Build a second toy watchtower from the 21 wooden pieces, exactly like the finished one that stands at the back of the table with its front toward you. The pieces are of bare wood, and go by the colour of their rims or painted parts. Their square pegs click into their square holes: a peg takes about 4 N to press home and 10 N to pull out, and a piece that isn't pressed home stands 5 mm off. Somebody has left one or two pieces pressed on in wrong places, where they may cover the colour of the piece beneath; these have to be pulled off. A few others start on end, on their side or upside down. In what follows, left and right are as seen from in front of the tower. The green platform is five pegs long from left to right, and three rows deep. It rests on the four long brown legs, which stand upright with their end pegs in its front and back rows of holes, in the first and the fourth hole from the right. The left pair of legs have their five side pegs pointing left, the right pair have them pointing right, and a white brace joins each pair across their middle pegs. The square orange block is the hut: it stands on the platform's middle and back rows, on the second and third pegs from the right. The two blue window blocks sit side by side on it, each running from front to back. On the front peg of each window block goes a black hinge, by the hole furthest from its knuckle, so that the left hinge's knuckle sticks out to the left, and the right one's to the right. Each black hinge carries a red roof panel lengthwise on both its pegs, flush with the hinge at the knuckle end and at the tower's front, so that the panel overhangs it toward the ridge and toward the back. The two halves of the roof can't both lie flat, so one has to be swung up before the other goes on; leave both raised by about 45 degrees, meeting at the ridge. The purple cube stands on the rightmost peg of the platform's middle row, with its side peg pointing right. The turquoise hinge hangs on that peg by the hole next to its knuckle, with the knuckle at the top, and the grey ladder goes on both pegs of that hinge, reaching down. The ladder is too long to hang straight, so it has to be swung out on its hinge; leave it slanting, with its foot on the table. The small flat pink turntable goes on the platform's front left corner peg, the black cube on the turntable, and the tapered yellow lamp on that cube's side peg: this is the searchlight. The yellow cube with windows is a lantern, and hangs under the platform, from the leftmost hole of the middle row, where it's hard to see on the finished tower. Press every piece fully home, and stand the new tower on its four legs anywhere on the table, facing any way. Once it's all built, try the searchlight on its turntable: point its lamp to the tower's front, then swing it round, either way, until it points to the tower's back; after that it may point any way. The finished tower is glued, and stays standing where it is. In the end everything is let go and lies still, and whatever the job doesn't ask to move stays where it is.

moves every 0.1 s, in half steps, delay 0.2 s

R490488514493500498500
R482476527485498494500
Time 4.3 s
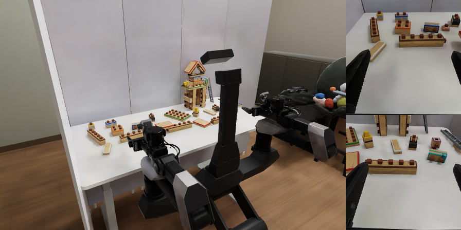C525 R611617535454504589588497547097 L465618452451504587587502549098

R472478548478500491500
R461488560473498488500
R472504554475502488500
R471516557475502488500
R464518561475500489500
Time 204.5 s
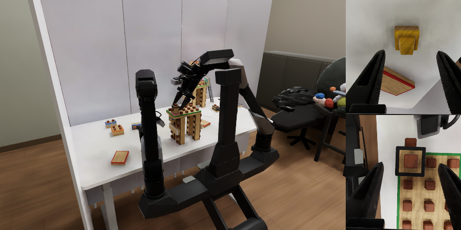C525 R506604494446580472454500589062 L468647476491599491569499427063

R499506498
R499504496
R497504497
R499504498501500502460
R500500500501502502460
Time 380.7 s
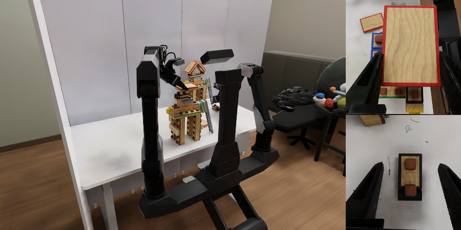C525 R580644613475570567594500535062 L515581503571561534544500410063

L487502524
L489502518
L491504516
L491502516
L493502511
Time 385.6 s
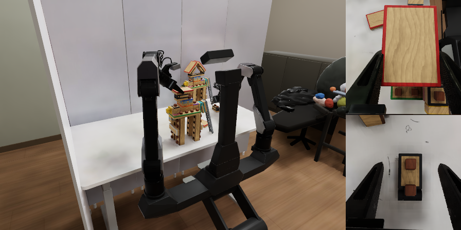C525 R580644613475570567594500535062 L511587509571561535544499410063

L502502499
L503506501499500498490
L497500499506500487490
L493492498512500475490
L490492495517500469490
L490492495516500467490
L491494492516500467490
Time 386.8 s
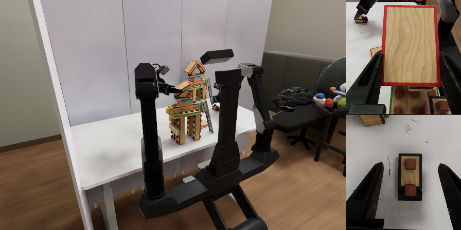C525 R580644613475570567594500535062 L509584509587522543545498411063

L492500490514502478514
L494502489509502489511
L497504492507500496509
L497510499
L497512499
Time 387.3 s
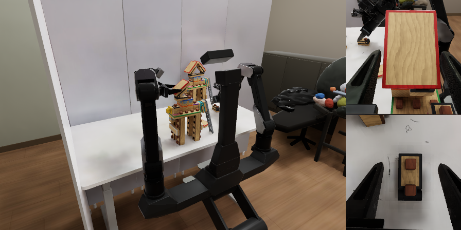C525 R580644613475570567594500535062 L508582508590503544544501410072

L498512501
L498512501488500515500
L500510500483500529500
L499496498481500536500
L501494496478500541500
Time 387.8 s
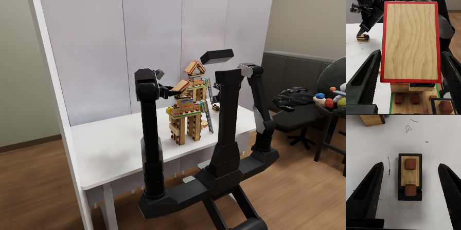C525 R580644613475570567594500535062 L507585508589508544544500410073

L502496495478502546500
L504496494476504546500
L505494496477504544500
L504492501481504538500
L505496502484502535500
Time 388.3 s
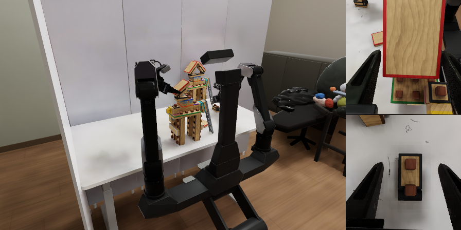C525 R580644613475570567594500535062 L506585507580543541546500411073

L503498503484502535500
L505496502492504520460
L506496506499504504460
L503502503500502500460
L503502501500502500460
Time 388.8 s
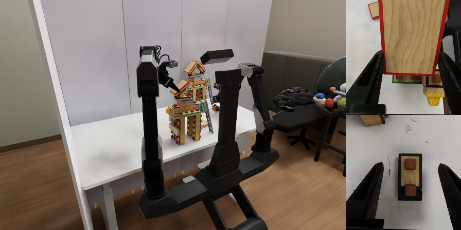C525 R580644613475570567594500535062 L506585507567566534545501411063

L503502503500502500460
L501502502506500487490
L497500499512500475490
L494502494514500468490
L491504492514500468490
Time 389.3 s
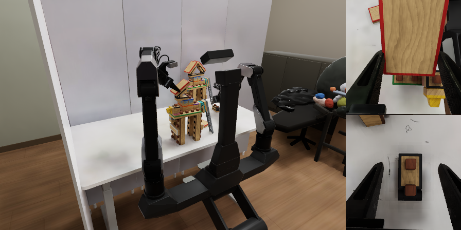C525 R580644613475570567594500535062 L507585507570562535544501410063

L489504493514500468490
L489504493514498468490
L489504493514498468490
L490504491515500470490
L490504491516500467490
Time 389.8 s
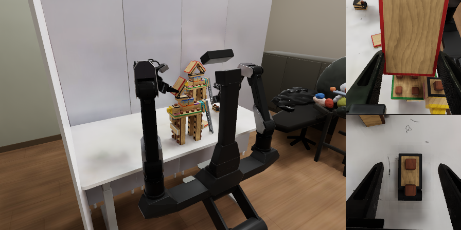C525 R580644613475570567594500535062 L505585507584534542544500410063

L490502491516500467490
L494502489511500482490
L497502491506500492490
L498502494
L499500496
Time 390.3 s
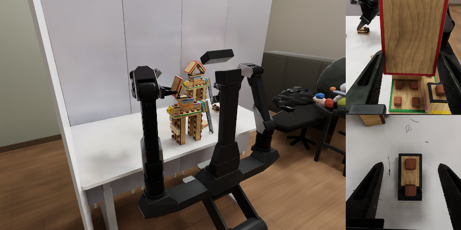C525 R580644613475570567594500535062 L503585506589510544544499410063

hold
hold
hold
hold
hold
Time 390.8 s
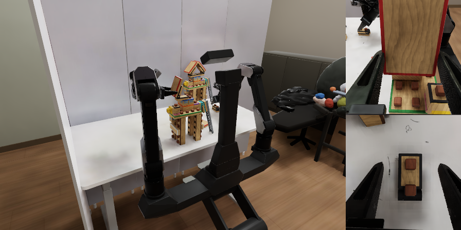C525 R580644613475570567594500535062 L503585506589510544544499410063

hold
R499514503 L499500498500500500521
R498528505 L499500498500500500521
R498538507 L500500500500500500518
R498542507
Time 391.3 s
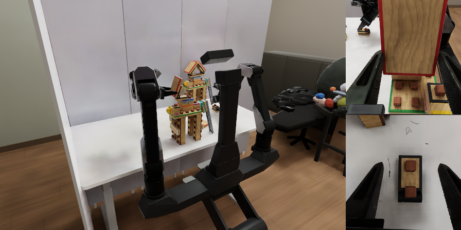C525 R579645614475569568594500535062 L503585505589509544544499410072

R498534507 L476496491499496503500
R499530504 L455492479495490504500
R501520502497500499460 L444494479489480506500
R500512500497500499460 L449502480488476508500
R500504500497500499460 L455516479485470511500
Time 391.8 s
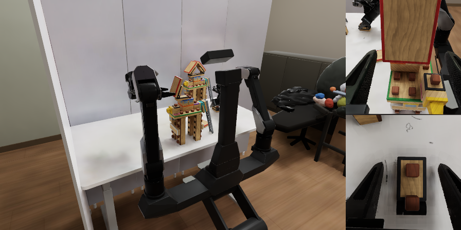C525 R579651615475570567594500535056 L498585502587512547548497412082

R500502500500500500468 L457524481483468512500
R500500500500498500469 L461528478484468514500
R500502500500500500469 L461532478481466513500
R502500499500500500469 L460532476480466511500
L462530475483468512500
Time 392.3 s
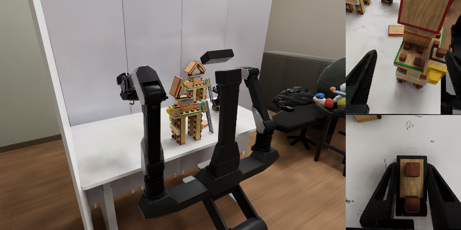C525 R579652616475570567594500535031 L487591498571528565569492428082

R493476486500494500490 L463530479483470512500
R484450472500488500490 L466528480484472510500
R482444472500488500490 L476520485487478506500
R474436467505482502490 L478520486488480508500
R466438455505476502490 L476520485488480508500
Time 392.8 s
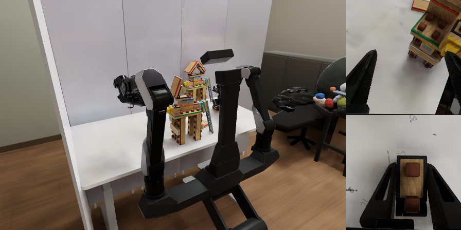C525 R579650612474572564592500538031 L478598493549545575586490450082

R465444448505476502490 L476520485488480508500
R462444445505474502490 L474520486488478508500
R463446441503474503490 L476520485488478508500
R462446437503472503490 L475520483488480508500
R473458458505482502490 L484512491494488506500
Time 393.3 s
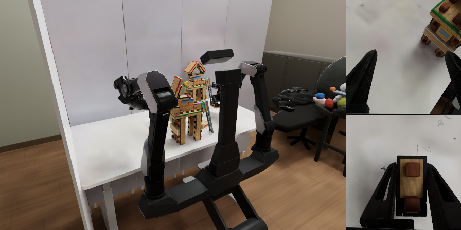C525 R572639602462572559584500555031 L472603489532556577594491467082

R473460458505482502490 L482514491493486504500
R467460448503476501490 L477518489489482506500
R461454435503470501490 L474520486488480508500
R472462457503480501490 L484512491494486506500
R471458459503480503490 L486512490494486506500
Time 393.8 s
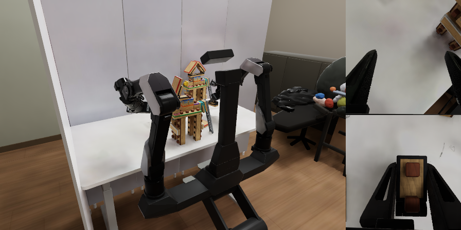C525 R565632590452572550572500569031 L467608486517564575598494482082

R467456448503476503490 L479516488490482508500
R462450437503472503490 L476520487488482508500
R472460457503480503490 L487512492493490504500
R471460457503480503490 L497504499
R469460447503476501490
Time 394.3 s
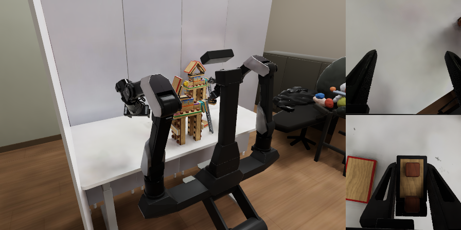C525 R559625578443572541559500581031 L462612483503571571600499497082

R461452435503470503490
R472462457503480503490
R472462457503480503490
R469462445503476501490
R463454435503472503490
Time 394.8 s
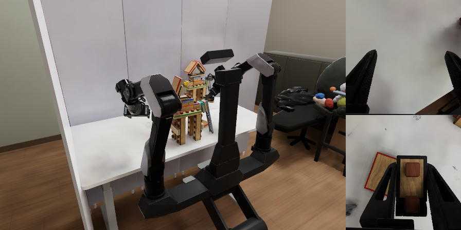C525 R553618568437571531544500590031 L462612483502571570600499498082

R474464454503480503490
R474464454503478503490
R470462445501474502490
R463454435501472502490
R474466454501480504490
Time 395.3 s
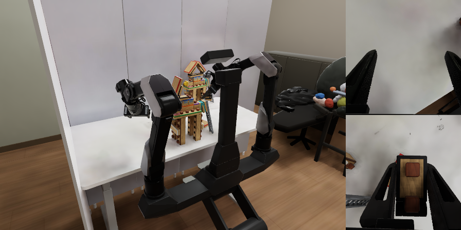C525 R547611557433571520528500596031 L462612483502571570600499498082

R473468452503478503490
R470466445503476501490
R463456435501472502490
R474470454501480502490
R474474454500478500490
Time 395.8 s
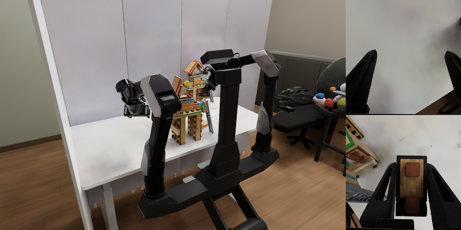C525 R541602545430571508510499600031 L462612483502571570600499498082

R470470445500474500490
R461460435501470502490
R474476454501480502490
R473478452500480500490
R470472443499476498490
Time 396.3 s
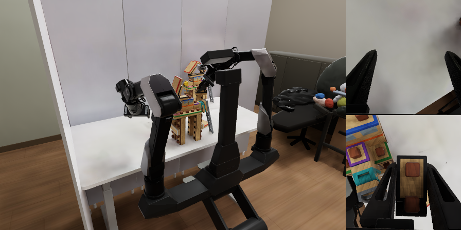C525 R535594533429570495491499600031 L462612483502571570600499498082

R463462435501470502490
R472478455501480502490
R476488460500482500490
R479488458499482498490
R477484457500482500490
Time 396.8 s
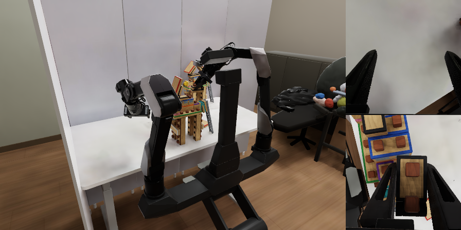C525 R529588523431570484475498597031 L462612483502571570600499498082

R479488463500484500490
R484494472500488500490
R486502477500490500490
R491506480499490498490
R491508480497492499490
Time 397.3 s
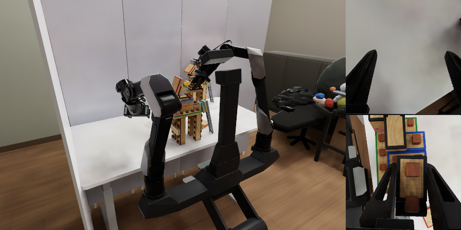C525 R525585516433570476465498594031 L462612483502571570600499498082

R492508482498492501490
R492506482501492502490
R492506482500492500490
R493502486
R497502491
